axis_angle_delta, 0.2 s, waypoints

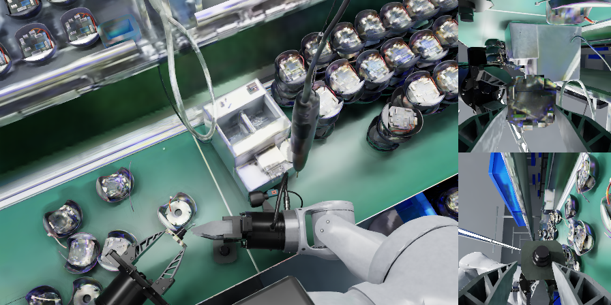R 207 -8 130, 41 91 -1, 1 -1 -100, 33. L 212 41 130, 40 -92 -1, 92 40 4, 45. Camera 94 -15 802, 32 -15 -94, -43 -90 0

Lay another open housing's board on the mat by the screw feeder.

right position: 0.6 1.7 -0.6; rotation: 0.36 -0.80 0.49 0.2; gripper: 3.3
left position: 0.0 0.0 0.0; rotation: 0.21 -0.85 0.47 0.2; gripper: 3.5
